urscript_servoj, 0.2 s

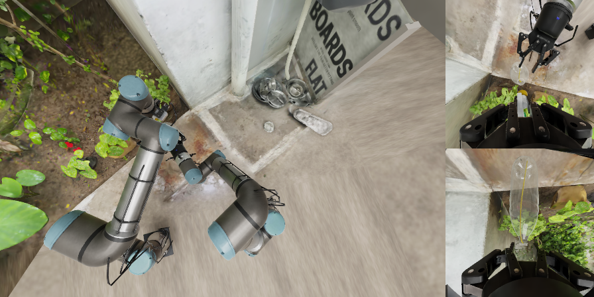R joints 118 -61 112 -216 -97 2, 602 82 351, 90 34 -27, -35 94 0, 51. L joints 53 -63 51 -79 -75 -80, 667 105 465, 16 20 -97, -70 72 3, 24. Camera 286 -146 1196, 18 -5 -98, -26 -97 0
servoj([2.0601, -1.0604, 1.9588, -3.7619, -1.6957, 0.0323]) # right
rq_move(108) # right
servoj([0.9326, -1.0974, 0.8932, -1.3809, -1.3103, -1.4034]) # left
rq_move(186) # left

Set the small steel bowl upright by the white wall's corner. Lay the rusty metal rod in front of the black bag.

servoj([2.0612, -1.0642, 1.9605, -3.7651, -1.6966, 0.0349]) # right
rq_move(110) # right
servoj([0.9257, -1.1046, 0.9115, -1.3933, -1.2973, -1.4101]) # left
rq_move(255) # left
